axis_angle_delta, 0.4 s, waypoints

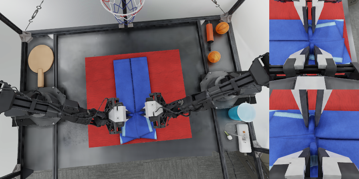R -88 -32 129, 0 69 -72, 100 1 1, 11. L -93 32 132, 0 -69 -72, -100 0 -1, 11. Camera -127 9 938, 18 -2 -98, -9 -100 0

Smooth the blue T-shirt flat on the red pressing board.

right position: 0.0 0.1 0.3; rotation: 0.85 0.35 -0.40 0.6; gripper: 0.0
left position: -0.1 0.0 0.2; rotation: -0.32 0.73 -0.60 0.3; gripper: 0.0
